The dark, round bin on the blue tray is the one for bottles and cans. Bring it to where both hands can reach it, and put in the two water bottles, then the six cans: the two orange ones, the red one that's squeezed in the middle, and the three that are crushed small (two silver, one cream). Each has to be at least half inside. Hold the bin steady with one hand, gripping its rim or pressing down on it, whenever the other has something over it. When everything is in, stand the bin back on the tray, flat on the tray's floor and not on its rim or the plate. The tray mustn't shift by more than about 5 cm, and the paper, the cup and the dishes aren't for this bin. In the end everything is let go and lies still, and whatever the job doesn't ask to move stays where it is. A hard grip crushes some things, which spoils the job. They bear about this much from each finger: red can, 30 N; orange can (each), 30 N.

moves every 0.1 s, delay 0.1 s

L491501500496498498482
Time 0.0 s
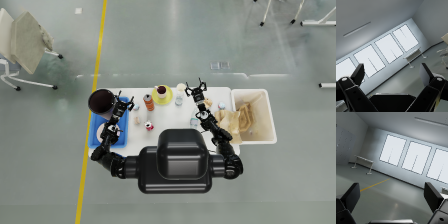C573 R543768395468477592591467523089e580749287 L435759364546464581420443520089e408748260

L482502501493495496482
L465506500486492494470
L453508499480489491479
L444508497477487491474
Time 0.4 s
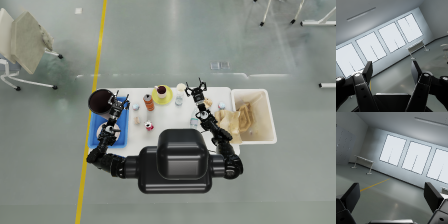C573 R543768395468477592591467523089e580749287 L425760365535473590413454519061e403744256

L442507495475487490484
L442505494475487489491
L445504493475488489500e481462484
L447504491475487490500e484461488
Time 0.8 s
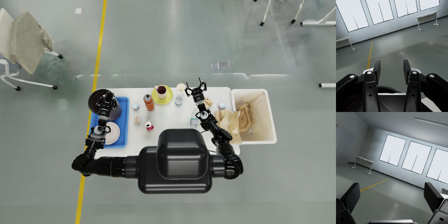C573 R543768395468477592591467523089e580749287 L401762364513502599404477513041e393729248

L449504488475487490500
L451503485475486489500
L452500484476485489500
L455502480477485490500
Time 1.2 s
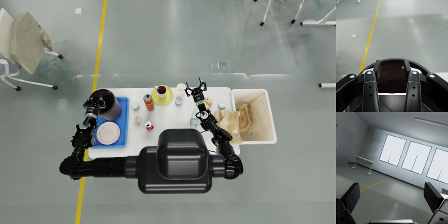C573 R543768395468477592591467523089e580749287 L381765359497538593400498498041e388715245

L455502478478485490500
L463507482482487491500
L470510488487489492500
L486518499493494495500
